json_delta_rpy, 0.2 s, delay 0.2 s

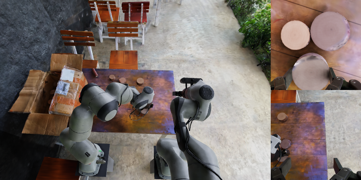R 350 -345 385, 46 -1 -89, 0 -100 1, 88. L 374 -112 23, -1 0 -100, 33 -94 -1, 73. Camera -149 -35 1277, 50 1 -86, 4 -100 1

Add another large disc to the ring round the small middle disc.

{"left": {"rotation": {"roll": -0.2, "pitch": 0.1, "yaw": 0.0}, "grip": 0.36}}
